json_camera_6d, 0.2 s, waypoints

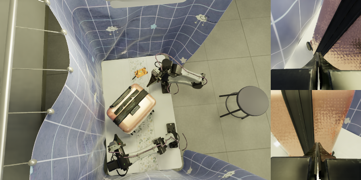R 93 -33 1283, -71 69 -13, -70 -69 19, 0. L -134 313 1202, -39 -83 39, 88 -47 -12, 0. Camera 1528, -1 -25 -97
{"right": {"position": [0.093, -0.033, 1.283], "rotation": [-0.044, -0.226, -0.973, -0.700, -0.688, 0.191], "gripper": 0.000}, "left": {"position": [-0.134, 0.313, 1.202], "rotation": [-0.285, -0.298, -0.911, 0.876, -0.467, -0.121], "gripper": 0.000}}

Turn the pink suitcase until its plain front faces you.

{"right": {"position": [0.084, -0.021, 1.278], "rotation": [-0.035, -0.223, -0.974, -0.707, -0.683, 0.182], "gripper": 0.000}, "left": {"position": [-0.122, 0.300, 1.205], "rotation": [-0.279, -0.301, -0.912, 0.884, -0.452, -0.121], "gripper": 0.000}}
